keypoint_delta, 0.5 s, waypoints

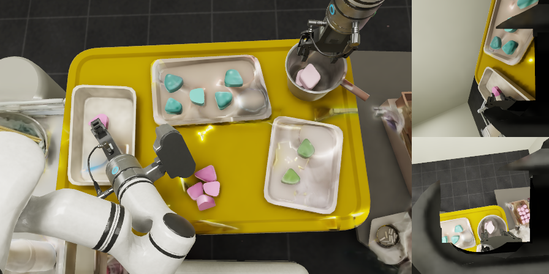R 166 595 314, -1 99 10, 100 2 -9, 44. L -245 676 207, -50 56 66, 26 83 -50, 23. Camera 700, -6 96 27, 100 6 0

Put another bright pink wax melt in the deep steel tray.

R500500500504500500495500501 L511482487501506495498494503
